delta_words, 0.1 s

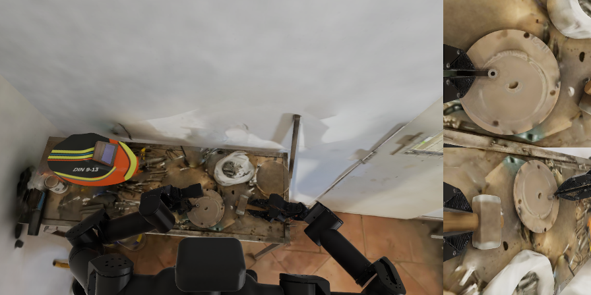R 151 1257 286, -71 67 23, 30 0 95, 25. L -125 1249 287, 27 96 5, 19 0 -98, 7. Camera 1282, 1 91 41, 100 -2 0

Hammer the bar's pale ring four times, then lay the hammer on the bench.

R right 1 up 4 close 25 L right 0 close 7
